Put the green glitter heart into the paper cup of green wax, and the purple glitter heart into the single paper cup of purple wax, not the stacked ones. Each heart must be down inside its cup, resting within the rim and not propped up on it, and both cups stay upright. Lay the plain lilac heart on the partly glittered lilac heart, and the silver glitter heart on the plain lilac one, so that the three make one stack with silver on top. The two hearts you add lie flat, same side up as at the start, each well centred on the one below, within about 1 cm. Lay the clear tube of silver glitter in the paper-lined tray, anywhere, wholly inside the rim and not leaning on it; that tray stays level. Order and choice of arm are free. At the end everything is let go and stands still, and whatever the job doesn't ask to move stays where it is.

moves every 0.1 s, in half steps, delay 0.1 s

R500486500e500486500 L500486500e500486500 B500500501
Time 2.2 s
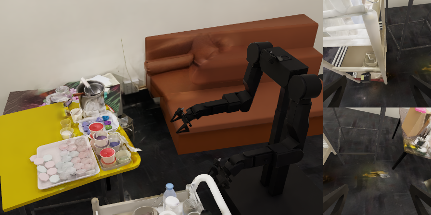C534 R518852715419555480468487594099e627827760 L560848589422551463466515593099e674826623

R505480504e504472501 L498472499e497472501
R505468504e504460501 L499458497e497458501
R504454501e502448501 L500448500e499448502
R504446501e503440499 L500440500e499440502
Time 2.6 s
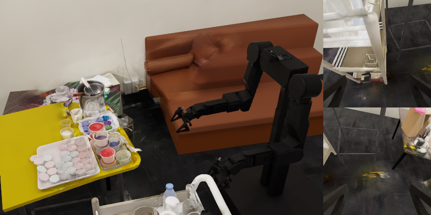C534 R518850715419555480468487594099e627825760 L560846589422551463466515593099e674825623

R503438503e503432499 L500432500e500432500
R504430501e503424499 L498424499e499424502
R502420501e504416499 L499420497e499416502
R500420500e503408499 L499420497e499408502
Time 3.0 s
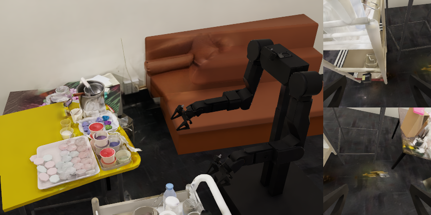C534 R519846715420556481469488594099e627822760 L560841590423552463466515593099e674822623

R499420502e503400499 L499418497e501400504
R501422503e505394498 L498418499e500394506
R501422503e508386496 L496418499e499386508
R502422501e508378495 L496416499e498378510
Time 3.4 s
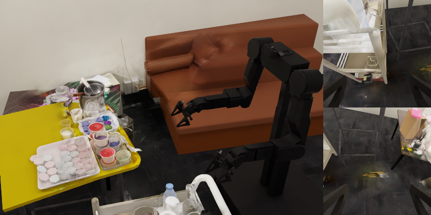C534 R519839715420556481469488594099e626819761 L561834590423552463466515593099e674818622

R502422501e510372491 L494414498e497372514
R500434500e510378489 L492426497e496378516
R499446502e511384487 L492440497e496384518
R501444503e511376487 L497440497e498378518
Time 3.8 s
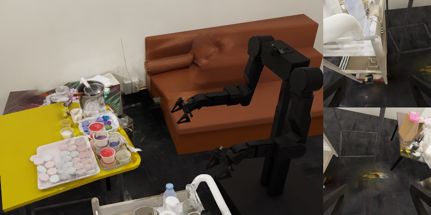C534 R519833715419555480469487594099e626816762 L561829590423551463466515593099e674815621

R501450503e511382487 L499446497e498384516
R501442503e511374487 L497438497e498376518
R501448503e511380487 L499446497e500380519
R499440502e511372487 L497436497e500374519
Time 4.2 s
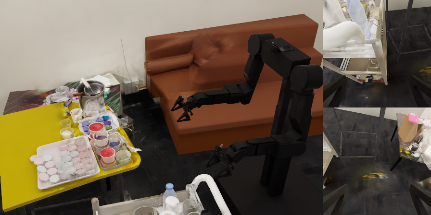C534 R519831715419556481469487594099e626813762 L561826590423552463466515593099e674812621

R501446503e511378487 L499444497e498380518
R499452502e511384487 L497448497e500386519
R501444503e511376487 L497442497e500378519
R503452503e511382487 L499446497e500384517
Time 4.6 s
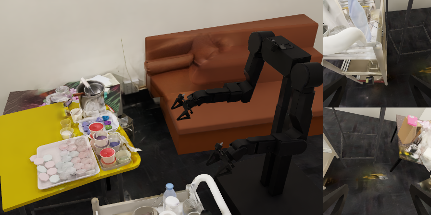C534 R519827715419556480469488594099e626810762 L560822590423551463466515593099e674809621

R501442503e511374487 L499438497e500376519
R501450503e511380487 L499444497e498380516
R499444502e511376487 L497440497e500376519
R501450503e511382487 L497448497e500382519
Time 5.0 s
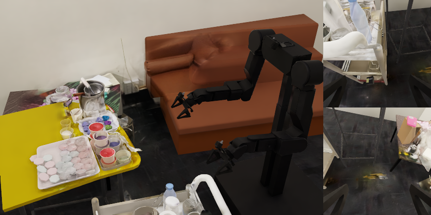C534 R519825715419556480469488594099e626807762 L561820590423552463466515593099e674806621

R501456503e511388487 L497452497e500388519
R501462504e511394487 L499458497e498394516
R502468505e511400487 L499464497e498400518
R505476504e511406487 L501470498e498406518
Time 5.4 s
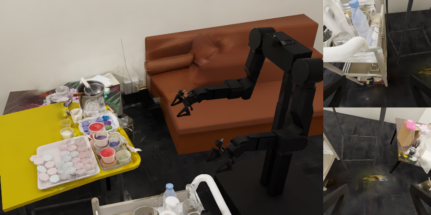C534 R519821715418554479468487594099e626804762 L560817589422550463466515593099e674803621

R505478504e510412489 L501470498e498412516
R501472503e508418490 L499468502e499418515
R501470503e508422490 L499468504e499424515
R502470501e508428490 L499468502e500430513
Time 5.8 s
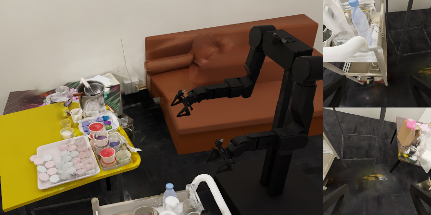C534 R518822715419555480468487594099e626801761 L560817589422551463466515593099e674800621

R501468498e506434489 L500468500e500434511
R501468496e503440491 L500466500e499440508
R500468500e505446493 L501466498e500446506
R499468502e503450497 L500466500e501450504
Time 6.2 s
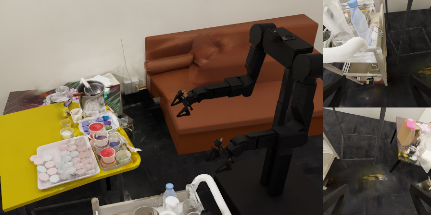C534 R518822715419555480468487594099e626798761 L560817590422551463466515593099e673797622

R500468500e501456498 L501468498e501456503
R501468498e501462498 L500468500e501462503
R501470498e501468498 L500470500e501468503
R501476498e501474498 L500476500e501474503
